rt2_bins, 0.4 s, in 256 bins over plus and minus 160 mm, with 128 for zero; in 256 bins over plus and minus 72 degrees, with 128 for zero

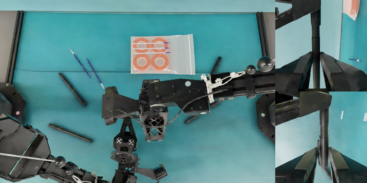R -21 -30 108, 1 1 -100, 100 5 1, 12. L -30 33 103, 99 -12 1, 2 3 -100, 8. Camera -167 7 801, 30 0 -95, 1 -100 0

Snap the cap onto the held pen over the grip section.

0 127 136 128 128 128 128 255 128 128 128 128 128 128 255
